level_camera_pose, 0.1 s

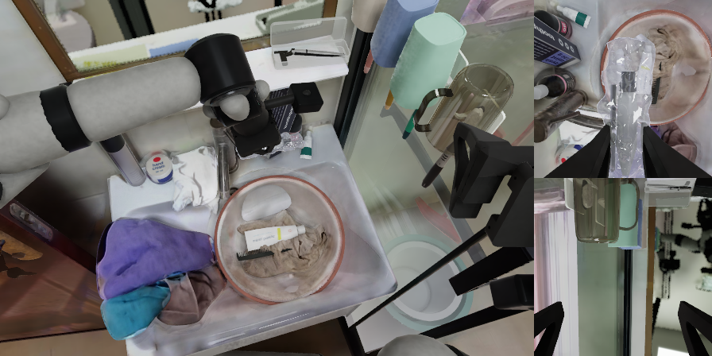R 205 256 179, 2 37 93, -100 2 2, 90. L -11 538 361, 21 97 14, 28 7 -96, 23. Camera 954, -1 88 48, 100 1 0
R551564295502537593400502502090 L497634340521597514528507404023

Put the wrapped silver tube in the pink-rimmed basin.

R551564295502537593400502502089 L498640337521597511526506404000
